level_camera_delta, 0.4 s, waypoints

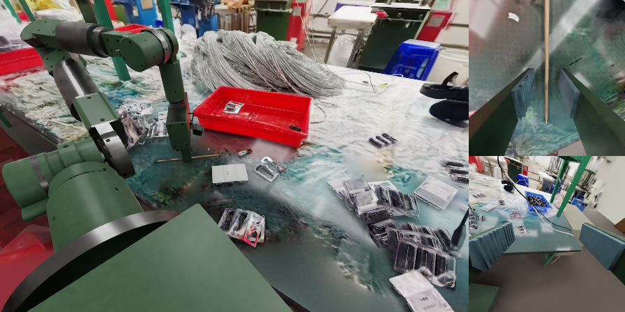R 446 77 -297, 72 37 59, 69 -29 -66, 86. L -133 380 439, 0 100 0, 16 0 -99, 32. Base. Head 49 41. Camera 399, 0 66 75, 100 0 0

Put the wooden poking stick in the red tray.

R500500500 L500507500500500500501 B500500500
